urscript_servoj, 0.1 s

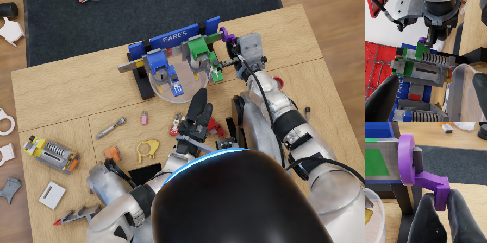R joints -36 -22 7 34 32 -1 -4, 397 -223 284, 94 -4 -35, -5 -100 -1, 12. L joints -48 29 -80 5 30 26 29, 274 -89 318, 72 -69 -3, -17 -13 -98, 84. Camera 118 34 942, 21 -9 -97, -38 -92 0
servoj([-0.6298, -0.3851, 0.1273, 0.6011, 0.5633, -0.0161, -0.0687]) # right
rq_move(219) # right
servoj([-0.8424, 0.5086, -1.3948, 0.0828, 0.5287, 0.4477, 0.5107]) # left
rq_move(4) # left

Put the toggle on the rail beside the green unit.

servoj([-0.6897, -0.3740, 0.1279, 0.6964, 0.5516, -0.0396, -0.0475]) # right
rq_move(233) # right
rq_move(0) # left
